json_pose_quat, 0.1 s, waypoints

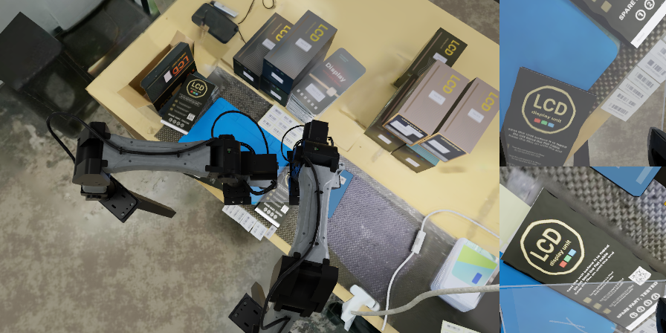R 365 -122 98, -2 -1 -100, -77 -64 2, 98. L 261 -3 118, 6 -7 -100, -77 -64 0, 89. Camera 153 -111 924, 19 14 -97, 63 -78 1
{"right": {"position": [0.365, -0.122, 0.098], "rotation": [0.007, 0.905, -0.426, -0.007], "gripper": 0.098}, "left": {"position": [0.261, -0.003, 0.118], "rotation": [0.021, 0.905, -0.422, 0.044], "gripper": 0.089}}

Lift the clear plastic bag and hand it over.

{"right": {"rotation": [0.006, 0.904, -0.427, -0.006]}, "left": {"position": [0.265, -0.006, 0.125], "rotation": [0.025, 0.904, -0.423, 0.054], "gripper": 0.079}}
